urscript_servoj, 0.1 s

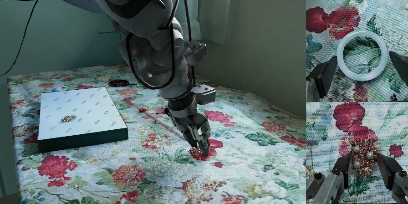R joints 37 43 -106 92 126 -16 24, 573 -254 18, 41 7 -91, 15 -99 0, 38. L joints -17 -60 77 -36 -58 23 48, 706 261 18, 26 -33 -91, -77 -63 0, 71. Camera 219 -740 367, 41 84 -37, 90 -44 0
servoj([0.6392, 0.7527, -1.8553, 1.6084, 2.1915, -0.2857, 0.4276]) # right
rq_move(159) # right
servoj([-0.2913, -1.0408, 1.3500, -0.6243, -1.0206, 0.4061, 0.8298]) # left
rq_move(75) # left

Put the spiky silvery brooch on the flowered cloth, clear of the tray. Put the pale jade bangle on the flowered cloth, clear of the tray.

servoj([0.6236, 0.7650, -1.8530, 1.5933, 2.1876, -0.2730, 0.4205]) # right
rq_move(175) # right
servoj([-0.2774, -1.0522, 1.3487, -0.6030, -1.0213, 0.3904, 0.8296]) # left
rq_move(91) # left
